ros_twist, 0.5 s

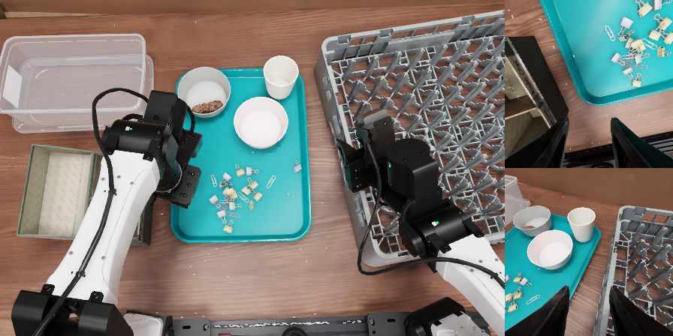R 337 -120 186, 78 32 -53, 38 -93 -1, 39. L 260 203 152, -1 0 -100, -32 -95 1, 41. Camera 61 61 906, 30 0 -95, -3 -100 -1

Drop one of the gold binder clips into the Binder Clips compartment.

right_twist: {linear: {x: -0.058, y: -0.097, z: 0.011}, angular: {x: 0.08, y: -0.10, z: 0.24}}
right_gripper: {position: 0.040}
left_twist: {linear: {x: -0.002, y: -0.104, z: -0.037}, angular: {x: 0.01, y: 0.00, z: 0.06}}
left_gripper: {position: 0.040}
